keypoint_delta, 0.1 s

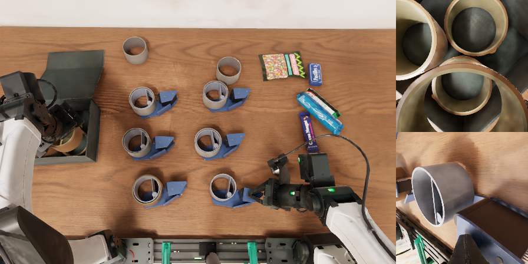R 155 713 71, -72 68 10, 67 73 -12, 0. L -363 642 226, -25 94 23, 69 1 72, 86. Camera 777, 1 94 33, 100 -1 0

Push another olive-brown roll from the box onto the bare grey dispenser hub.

R502504498507509500515514499 L526480492481494495505495521
